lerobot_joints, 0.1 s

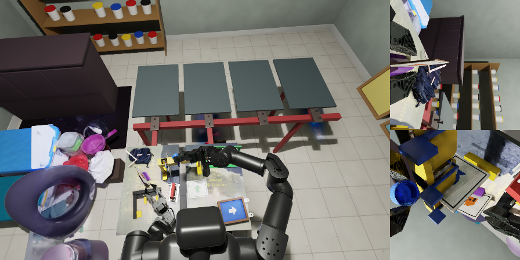R joints -79 -33 95 -90 67 -21 -4, 488 121 256, 19 86 -48, -63 48 61, 39. L joints 15 22 -35 -80 8 -37 71, 355 313 88, 81 58 -3, 58 -81 -1, 27. Camera 66 -2 1351, 48 0 -88, -4 -100 -2
{"right_j1.pos": -78.7, "right_j2.pos": -33.3, "right_j3.pos": 95.0, "right_j4.pos": -90.2, "right_j5.pos": 67.1, "right_j6.pos": -21.5, "right_j7.pos": -4.1, "right_grip.pos": 41, "left_j1.pos": 14.8, "left_j2.pos": 22.4, "left_j3.pos": -34.6, "left_j4.pos": -80.4, "left_j5.pos": 8.5, "left_j6.pos": -37.1, "left_j7.pos": 70.6, "left_grip.pos": 29}

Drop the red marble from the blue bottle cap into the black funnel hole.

{"right_j1.pos": -79.0, "right_j2.pos": -33.7, "right_j3.pos": 95.7, "right_j4.pos": -91.5, "right_j5.pos": 70.8, "right_j6.pos": -19.9, "right_j7.pos": -5.0, "right_grip.pos": 34, "left_j1.pos": 14.6, "left_j2.pos": 22.4, "left_j3.pos": -34.6, "left_j4.pos": -80.6, "left_j5.pos": 8.0, "left_j6.pos": -37.4, "left_j7.pos": 70.7, "left_grip.pos": 29}
